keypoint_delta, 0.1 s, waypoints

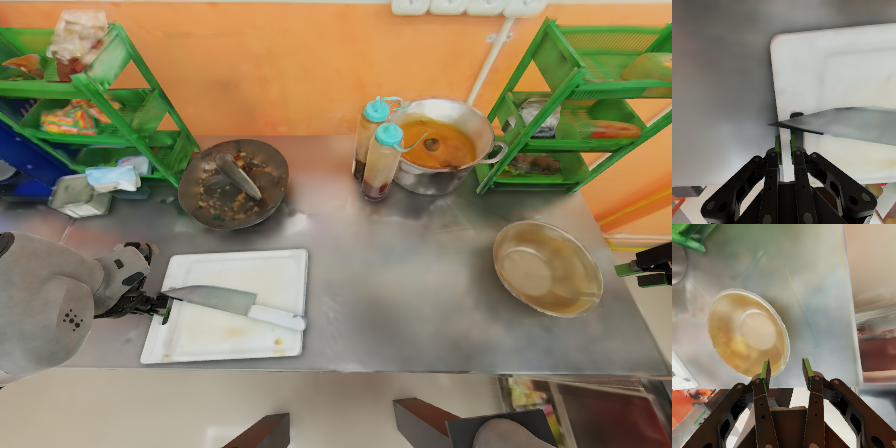R 605 501 157, -29 95 10, 90 31 -31, 53. L -424 615 108, 0 100 -1, 100 0 3, 17. Camera 628, -1 87 49, 100 1 0

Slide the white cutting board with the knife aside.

R499500500504501498497499503 L475485500482500501516500502
